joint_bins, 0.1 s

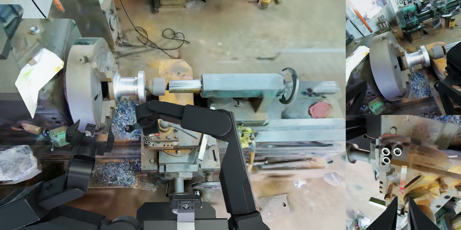R joints -106 -11 113 -64 -111 34 86, 424 109 1191, -3 -21 -98, 98 19 -7, 15. L joints 101 -76 -58 141 68 45 -81, 344 298 1449, 94 -2 -33, -12 -95 -29, 100. Camera 35 51 2188, 42 -2 -91, -3 -100 1

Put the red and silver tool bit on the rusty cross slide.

128 128 128 129 128 128 128 40 128 128 128 128 128 128 128 253
